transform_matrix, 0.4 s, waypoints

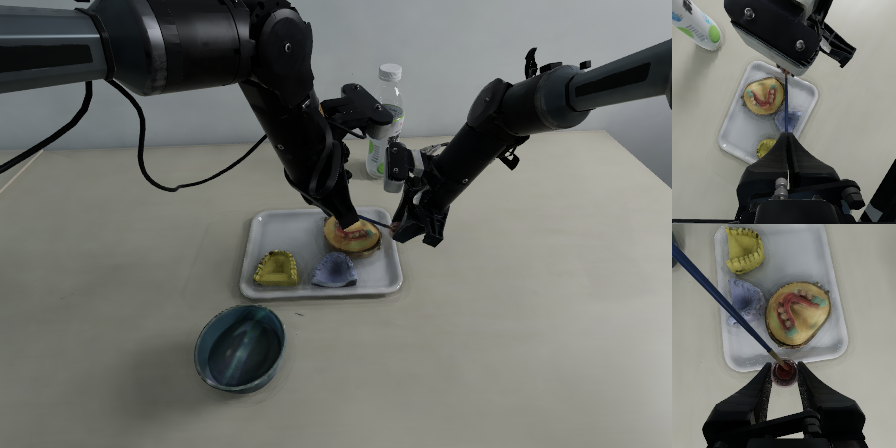R 382 -125 62, 6 44 -90, 99 -12 0, 30. L 323 -15 170, 22 -23 -95, -90 -42 -11, 3. Camera -7 -18 464, 71 0 -71, -2 -100 -2
right matrix: 0.107 0.993 0.056 0.382 0.892 -0.121 0.437 -0.125 0.440 0.004 -0.898 0.062; gripper: 0.030
left matrix: 0.370 -0.903 0.217 0.323 -0.879 -0.416 -0.231 -0.015 0.299 -0.106 -0.948 0.170; gripper: 0.003

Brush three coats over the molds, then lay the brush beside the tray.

right matrix: 0.111 0.992 0.059 0.382 0.890 -0.125 0.438 -0.124 0.442 0.004 -0.897 0.063; gripper: 0.020
left matrix: 0.589 -0.784 0.196 0.286 -0.761 -0.620 -0.193 0.019 0.273 -0.036 -0.961 0.201; gripper: 0.000
